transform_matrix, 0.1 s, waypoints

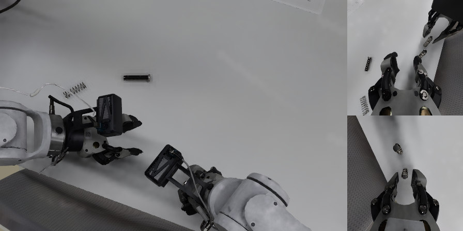R 335 -22 49, 12 44 -89, 95 -30 -1, 34. L 381 108 90, 36 -79 -50, -91 -42 0, 40. Camera 237 -25 926, 25 9 -96, 34 -94 0
right matrix: 0.274 0.954 0.125 0.335 0.849 -0.301 0.435 -0.022 0.452 -0.013 -0.892 0.049; gripper: 0.034
left matrix: 0.211 -0.909 0.360 0.381 -0.449 -0.417 -0.790 0.108 0.868 0.005 -0.496 0.090; gripper: 0.040

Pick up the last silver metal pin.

right matrix: 0.272 0.954 0.124 0.336 0.849 -0.299 0.435 -0.022 0.452 -0.013 -0.892 0.049; gripper: 0.038
left matrix: 0.211 -0.909 0.359 0.381 -0.448 -0.417 -0.791 0.107 0.869 0.006 -0.495 0.090
